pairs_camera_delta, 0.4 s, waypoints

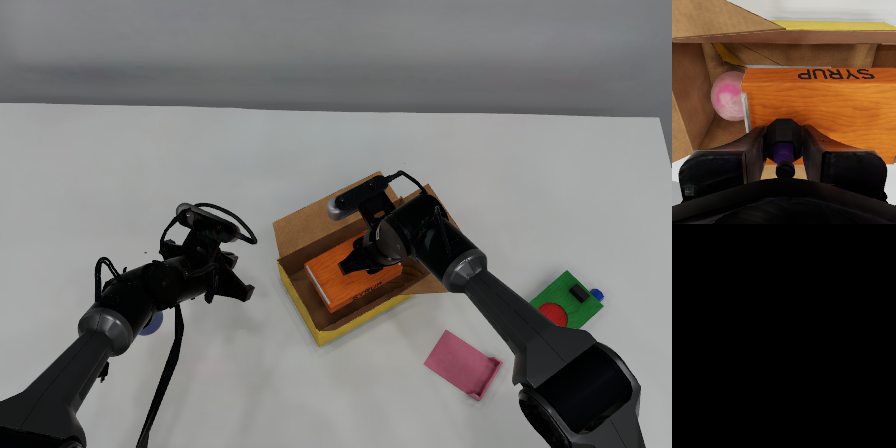R 59 42 961, -15 18 97, -86 45 -22, 26. L -159 55 940, 29 -11 95, -87 -45 21, 0. Camera 1065, 1 -41 -91

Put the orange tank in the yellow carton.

R: position x=-4 y=+29 z=+58 rotation rx=+0.4 ry=+0.2 rz=+1.4 grip=-26
